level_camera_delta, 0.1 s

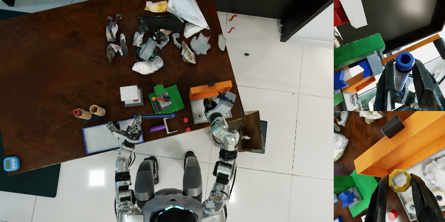R 173 1060 152, -12 69 71, 85 44 -28, 25. L -107 1026 85, 37 -40 84, -2 -91 -42, 18. Camera 1189, 0 99 10, 100 0 0

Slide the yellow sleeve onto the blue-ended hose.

R490502502503496505475 L509497497501503498482
